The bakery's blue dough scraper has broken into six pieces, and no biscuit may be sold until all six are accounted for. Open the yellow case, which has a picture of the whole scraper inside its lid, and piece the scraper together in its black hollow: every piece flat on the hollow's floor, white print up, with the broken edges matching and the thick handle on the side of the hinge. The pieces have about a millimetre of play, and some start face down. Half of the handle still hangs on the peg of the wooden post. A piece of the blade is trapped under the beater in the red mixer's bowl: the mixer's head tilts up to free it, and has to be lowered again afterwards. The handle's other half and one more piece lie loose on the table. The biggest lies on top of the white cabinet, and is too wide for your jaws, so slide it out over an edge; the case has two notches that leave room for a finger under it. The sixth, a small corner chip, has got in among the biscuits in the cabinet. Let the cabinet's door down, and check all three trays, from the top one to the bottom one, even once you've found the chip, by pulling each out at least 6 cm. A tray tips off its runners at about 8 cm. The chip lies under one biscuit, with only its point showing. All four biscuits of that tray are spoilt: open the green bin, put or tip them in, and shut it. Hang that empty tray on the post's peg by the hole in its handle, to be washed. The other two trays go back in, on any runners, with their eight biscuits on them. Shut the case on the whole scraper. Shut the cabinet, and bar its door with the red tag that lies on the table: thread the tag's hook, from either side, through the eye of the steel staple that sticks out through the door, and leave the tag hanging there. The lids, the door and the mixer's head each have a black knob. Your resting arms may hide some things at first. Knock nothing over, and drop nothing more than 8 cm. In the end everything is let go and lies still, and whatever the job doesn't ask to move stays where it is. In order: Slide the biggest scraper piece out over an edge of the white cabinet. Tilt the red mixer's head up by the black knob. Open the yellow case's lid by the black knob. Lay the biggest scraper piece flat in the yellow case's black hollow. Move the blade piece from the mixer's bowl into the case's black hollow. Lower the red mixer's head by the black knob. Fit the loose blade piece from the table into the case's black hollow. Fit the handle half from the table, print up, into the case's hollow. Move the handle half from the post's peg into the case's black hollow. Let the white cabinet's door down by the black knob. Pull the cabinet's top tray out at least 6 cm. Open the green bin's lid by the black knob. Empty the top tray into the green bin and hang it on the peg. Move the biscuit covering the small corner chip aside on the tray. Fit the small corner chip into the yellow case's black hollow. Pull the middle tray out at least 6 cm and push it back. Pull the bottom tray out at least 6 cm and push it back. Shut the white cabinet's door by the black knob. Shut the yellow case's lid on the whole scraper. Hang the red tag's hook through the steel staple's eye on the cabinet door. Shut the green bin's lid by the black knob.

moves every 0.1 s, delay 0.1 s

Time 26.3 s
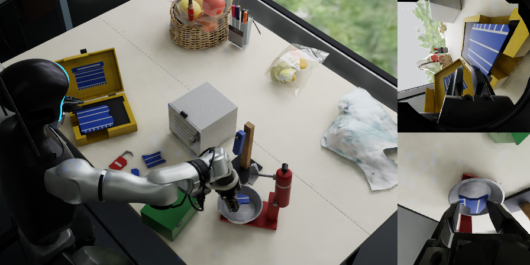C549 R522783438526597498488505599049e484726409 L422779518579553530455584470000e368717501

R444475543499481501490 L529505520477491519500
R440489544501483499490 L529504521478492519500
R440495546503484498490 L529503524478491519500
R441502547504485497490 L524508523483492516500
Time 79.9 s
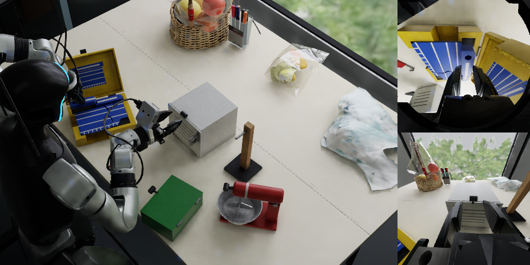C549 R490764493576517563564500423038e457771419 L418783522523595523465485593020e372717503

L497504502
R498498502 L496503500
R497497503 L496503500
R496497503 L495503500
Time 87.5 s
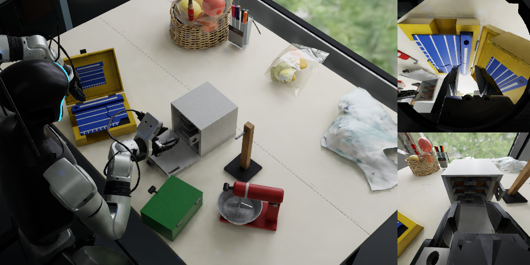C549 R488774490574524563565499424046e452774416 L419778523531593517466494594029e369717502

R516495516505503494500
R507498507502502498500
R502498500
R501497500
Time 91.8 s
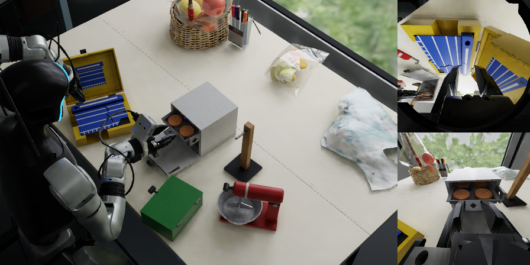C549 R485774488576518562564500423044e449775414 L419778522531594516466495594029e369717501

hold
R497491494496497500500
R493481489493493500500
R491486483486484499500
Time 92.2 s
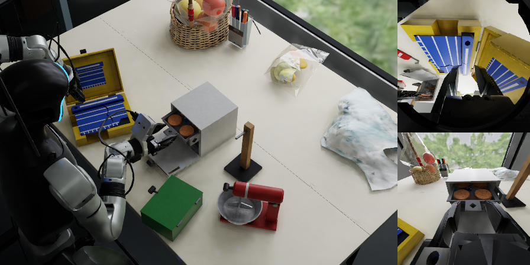C549 R484771487574519564566496425046e451774413 L419778522531594516466495594029e369717501

R491496480480477499500
R492505478476473499493
R490505479476472500492
R491507478476473500495
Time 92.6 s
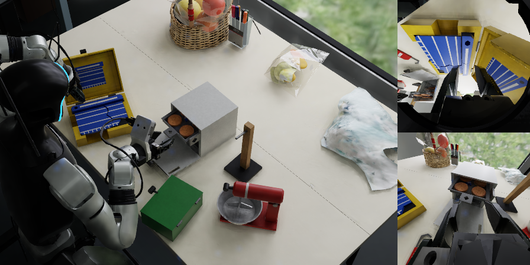C549 R481771479554537576584478451040e460769406 L419778522531594516466495594029e369717501

R491508477476473500500
R492508476476473500500
R493508475476473500500e533452478
R494507475476473500500e529447479
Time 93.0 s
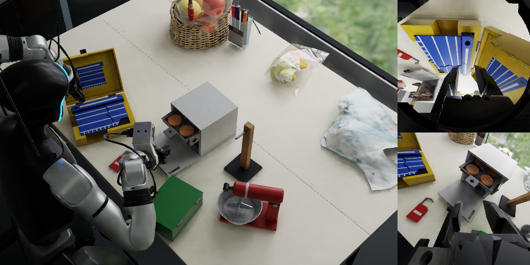C549 R478774470529559575594467491039e471757399 L419778522531594516466495594029e369717501

R493508477476474501500
R493508478476475502500
R497508476476476500500
R499508474476476499500
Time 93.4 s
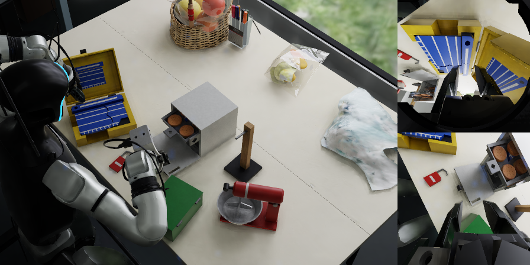C549 R474776461504580560590471533039e478740395 L419778522531594516466495594029e369717501

R499508474476476499500
R500508474476476499500
R500509473476476499500
R502508472475476498500
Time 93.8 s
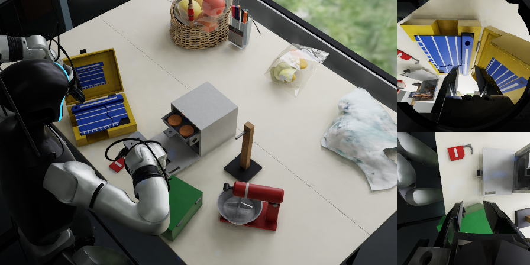C549 R471779451489594533572485568039e480731396 L419778522531594516466495594029e369717501

R503507473476476497500
R505504483485485498500
R505502493493494499500
R506498500
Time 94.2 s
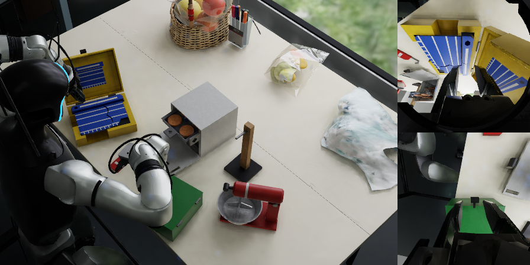C549 R471781443485598508554501584039e481728398 L419778522531594516466495594029e369717501

R506496503501502498500
R506496504502503498500
R507496505502503498500
R506496504502502499500
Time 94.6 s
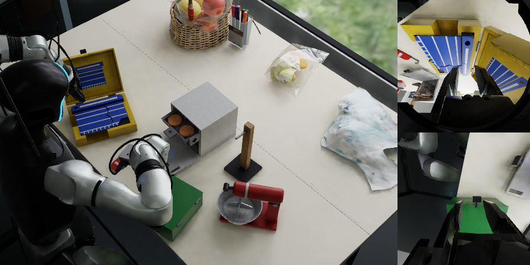C549 R471781443485599508554501584039e481727398 L419778522531594516466495594029e369717501

R503497503
R501498502
hold
hold
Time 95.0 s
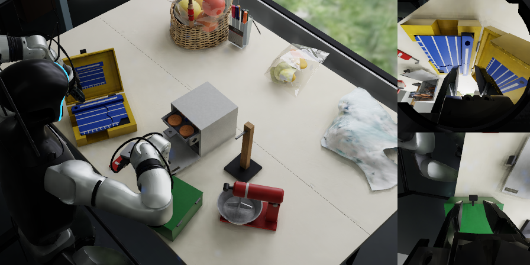C549 R472780444486599510555500584039e481728399 L419778522531594516466495594029e369717501

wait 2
R499510501
R498520502
R498519501
R500511500
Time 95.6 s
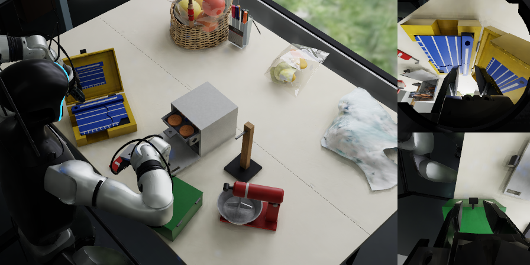C549 R471784445485598510555500583039e482729399 L419778522531594516466495594029e369717501

R500504500
R499503499
R499503499
R499503499
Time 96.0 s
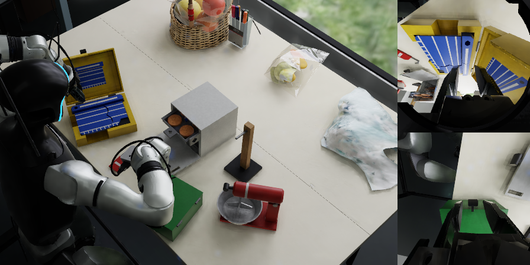C549 R472785445486599510555499583039e482730400 L419778522531594516466495594029e369717501

R499503499500500500470
R499502499500500500470
R500501499500501500483
R501500499500501500491
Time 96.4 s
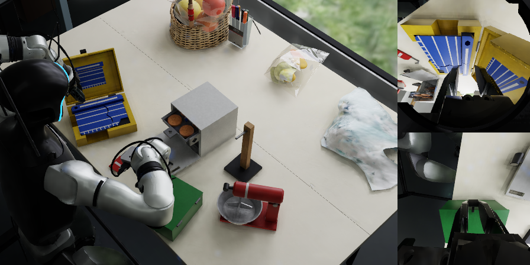C549 R472785445486599510555499583018e482730400 L419778522531594516466495594029e369717501

R500500499500501500491
R500500499500500500491
hold
hold
R502491499498501497490
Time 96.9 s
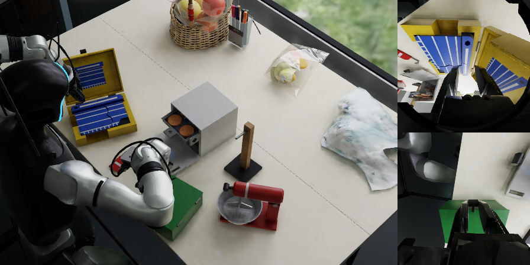C549 R472786445486598510555499583018e482729400 L419778522531594516466495594029e369717501

R502481499497501495490
R505470497495500492490
R506465495494499491490
R511464491491500487490
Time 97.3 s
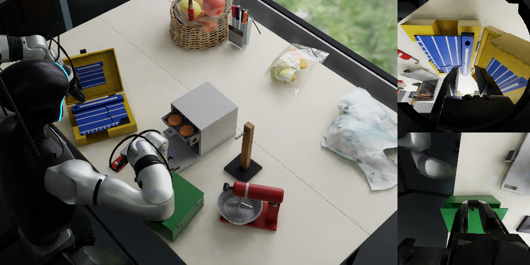C549 R474777444494600505557500582018e482725402 L419778522531594516466495594029e369717501

R514466489489500484490
R518471487485500479490
R520474485483499475490
R523478483481499473490e490461526
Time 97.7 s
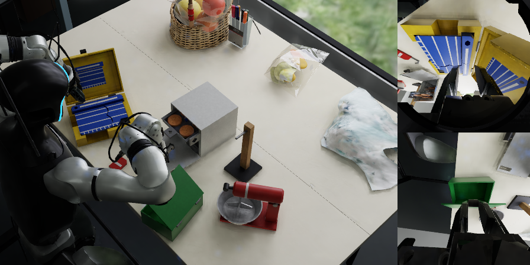C549 R479765440518598489555499583018e481714407 L419778522531594516466495594029e369717501

R526481480480501472490e486463526
R530486476483502478490
R533488474487503483490
R530493476491502489490
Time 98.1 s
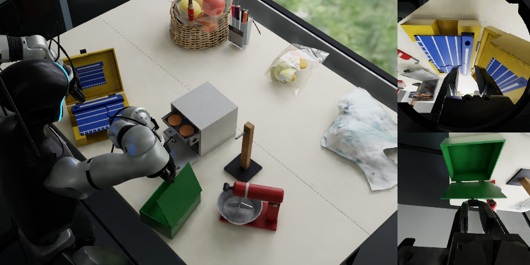C549 R489758433545585472555499584018e477703412 L419778522531594516466495594029e369717501

R527497479492501492490
R523500482493500494490e494491495
R521502483493500494490e494491499
R514502488495501496490
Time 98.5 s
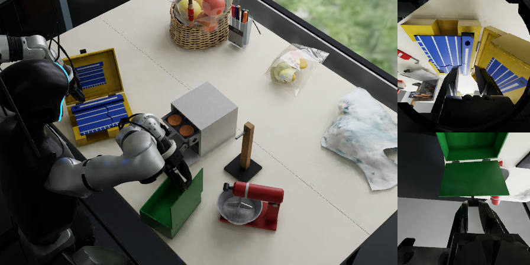C549 R498757427553578467554499584018e476701408 L419778522531594516466495594029e369717501

R507502492496502498490
R503501496
R501500497
R501500497
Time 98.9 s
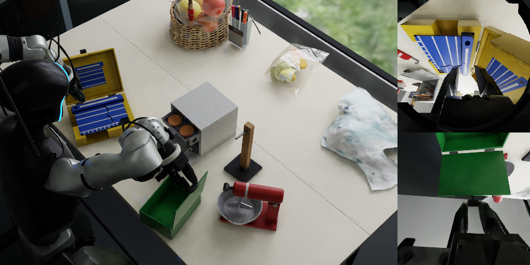C549 R500757426554576465555499584018e475700408 L419778522531594516466495594029e369717501

R500500498
hold
hold
hold
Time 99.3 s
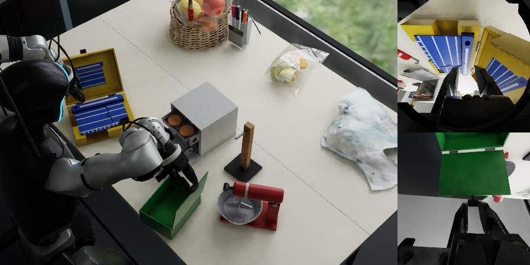C549 R500757426554576465555499583018e475700409 L419778522531594516466495594029e369717501

hold
hold
hold
hold
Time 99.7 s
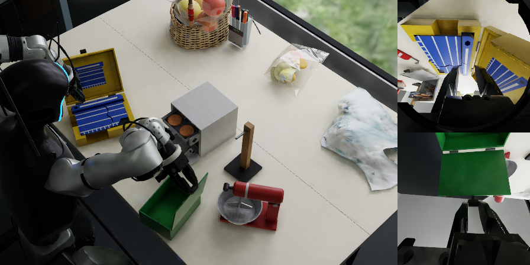C549 R500757425554576463556500583018e475700409 L419778522531594516466495594029e369717501

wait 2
R500500500500499500519
R500500500500499500519
R501500501501499500514
hold
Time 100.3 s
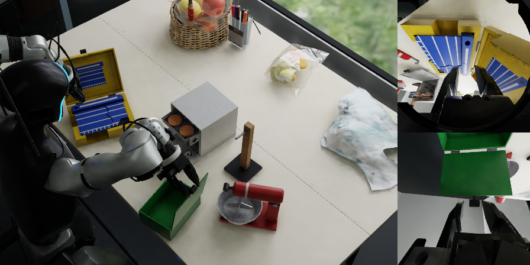C549 R499758425553576463556502583036e475700409 L419778522531594516466495594029e369717501

R493495514501493500500
R485490526501488500500
R480497540501477501500
R480506546501470502500e496495526
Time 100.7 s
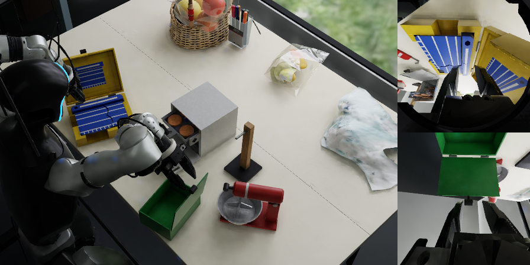C549 R496756432558576471544501590036e474699413 L419778522531594516466495594029e369717501

R480513551500465502510e497499528
R479514551499465502510
R480515551500465503506
R481513553501464502500
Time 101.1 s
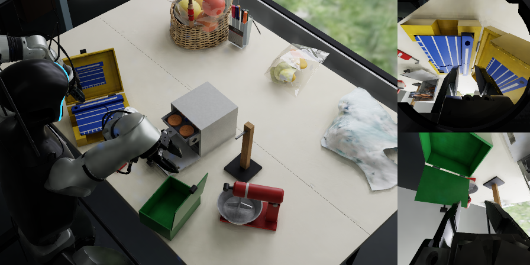C549 R489761450563578496502503600046e473699422 L419778522531594516466495594029e369717501

R481512554502464502500
R481512554501464502500
R481513554501465502500
R481513555501464501500
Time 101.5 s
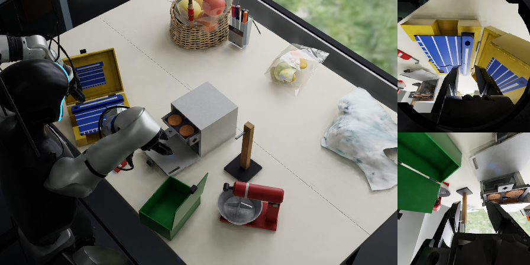C549 R483766468556580523459502591046e473701429 L419778522531594516466495594029e369717501

R490518546501472501500
R500521537501481500500
R505515521500491500500
R505504511501496499500
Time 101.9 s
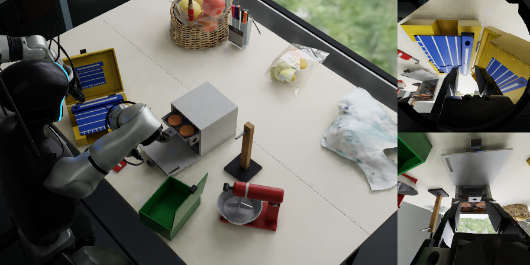C549 R481773482546580538435501576046e473705434 L419778522531594516466495594029e369717501

R503499503
hold
hold
hold
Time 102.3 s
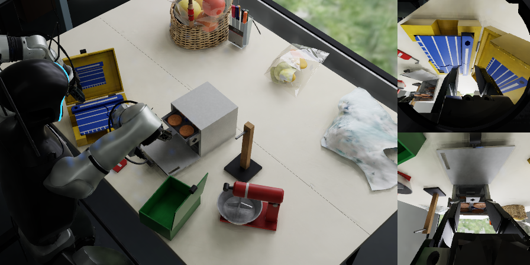C549 R482773482546580538435501576046e473706435 L419778522531594516466495594029e369717501

R503504503
R506508506
R509511508
R509511508
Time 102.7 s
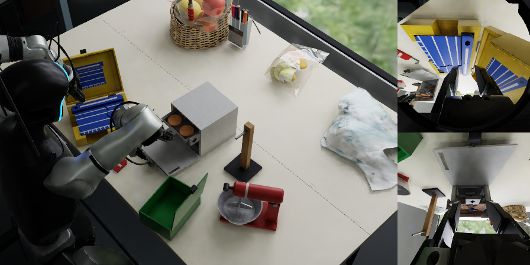C549 R483775484546580539435501576046e473708436 L419778522531594516466495594029e369717501

R509511507501501500500
R508510507
R506506505
R504502504
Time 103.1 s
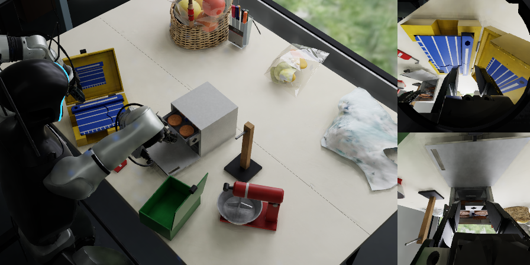C549 R485779486546580539436500576046e474711438 L419778522531594516466495594029e369717501

R502500502
hold
hold
hold
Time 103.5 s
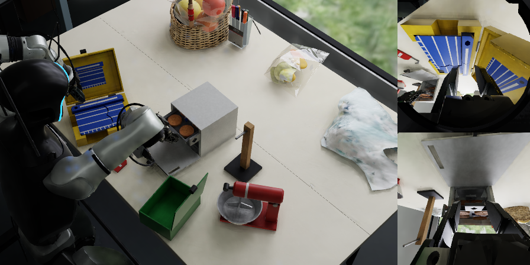C549 R486779486546580539436500576046e474711438 L419778522531594516466495594029e369717501

R500500500500500500473
R500500500500500500473
R500500500500500500485
R500500500500500500490
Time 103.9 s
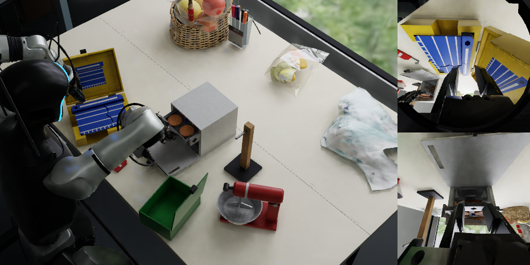C549 R486779486546580539436500576030e474711438 L419778522531594516466495594029e369717501

R500500500500500500490
R500500500500500500490
R496498497498500502490
R492496494496500504490
R486496489496500505490 L517497491496490503525
R483496487497500504490 L534494482492480507525
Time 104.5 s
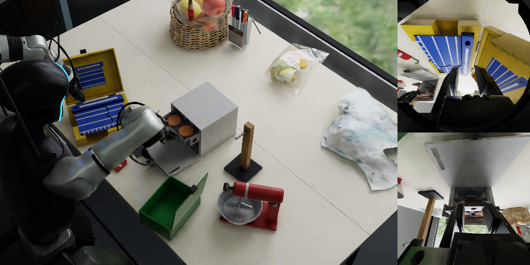C549 R484778485544582537435501576030e474710437 L420778522529594518463493593040e373716503

R480497485 L546491473487472509513
R480498485 L546489473486468509500
R479498484 L547489473487467508500
R480497485 L546490474487467509500
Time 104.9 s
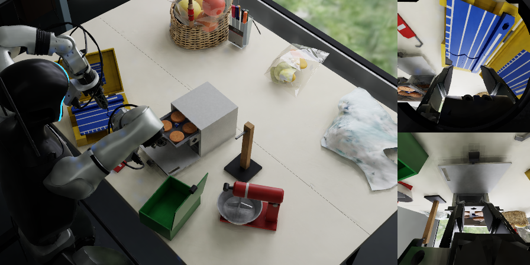C549 R477779479542584534435501576030e474709437 L438775512513598512437498578053e390713508

R480498487502499500490 L546489475487466509500
R478500487501498500490 L547488478488466509500e550502493
R474511494501490500490 L548487478488466508500e548507489
R470522500501484500490 L551486477488467507500
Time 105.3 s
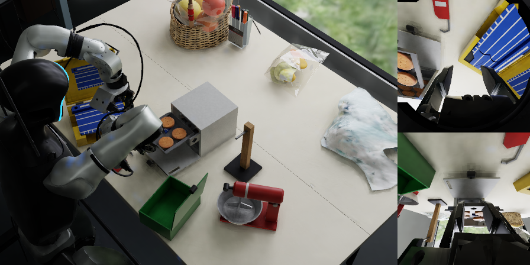C549 R470780475541584536432501574030e472710439 L454774503495600501414496551053e410713506

R469529504501480500490 L540496482491474504500
R470529505501480500490 L527509489494481502500
R483517503501487500490e498518509 L513508498497489500500
R495506502501495500490e502509500 L508500501499495498500
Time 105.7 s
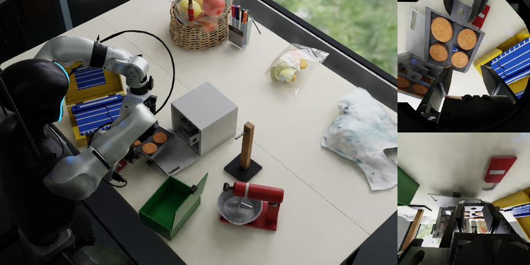C549 R459790476530584545417500555030e470716445 L464777497490599490405493530053e421717502

R502499501 L505494503500498497500
L503495501
L503495501
L503495501
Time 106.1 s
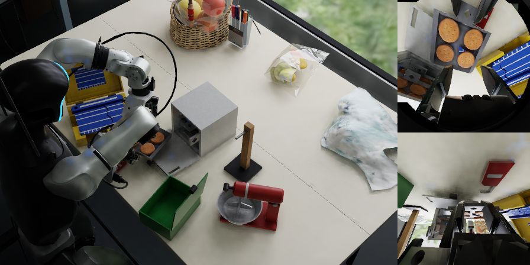C549 R460790477530584546416500555030e470718445 L465777497491599490404494529053e421718502

L503495501
L502497501
L501498501
hold
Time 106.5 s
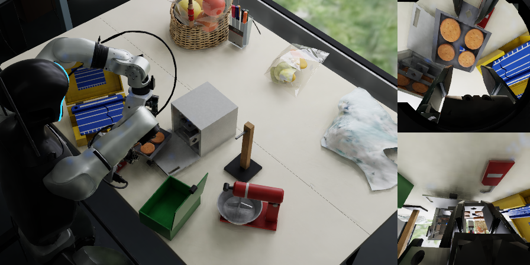C549 R460790477530584546417500555030e470718445 L465776497492599490404495528053e421718502

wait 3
L500509499
L499518498
L497523499
L496523499
L497516499
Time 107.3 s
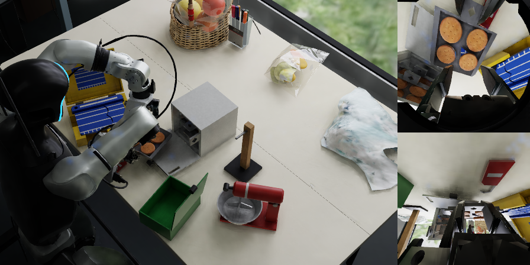C549 R460790477530584546417500555030e470718445 L466781497494599489404497528053e422719502

L497510500
L497505501
L497505500
L497505500
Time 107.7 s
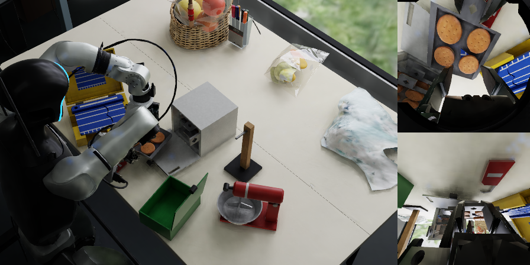C549 R460790477530584546417500555030e470718445 L466782496494599490404497528053e422720502

L497505500
L497503500501500502480
L498501500501500501480
L499501500500500501489
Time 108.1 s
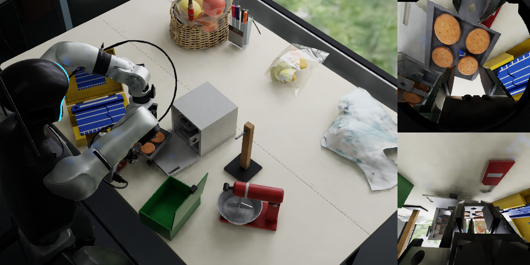C549 R460790477530584546417500555030e470718445 L465783496493599490404496528040e422721502

L499500500500500500494
L500500501500500500494
L500500501500500500494
L500500501500500500504
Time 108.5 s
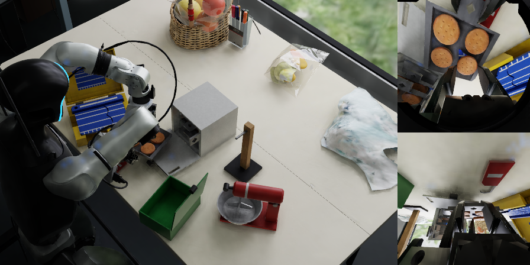C549 R460790477531584545417500555030e470718445 L465784496492599490404495528040e422721502

hold
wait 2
L500495500
L500491500
L511492493
